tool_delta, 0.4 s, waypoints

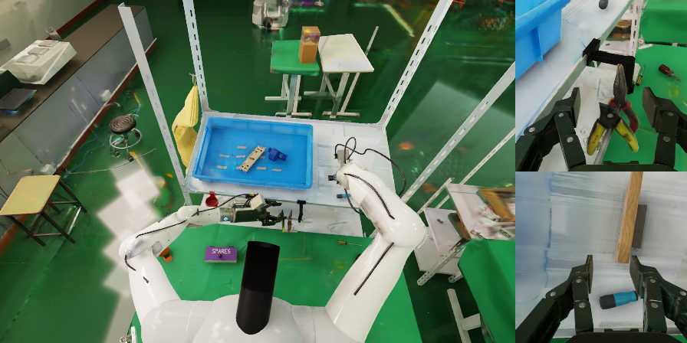R 396 910 743, 22 77 60, 97 -22 -8, 39. L 137 1003 622, 91 31 27, 26 5 -96, 65. Camera 1281, 2 76 65, 100 -3 0

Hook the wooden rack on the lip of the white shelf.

R544522520492513518501 L500500500500500500501
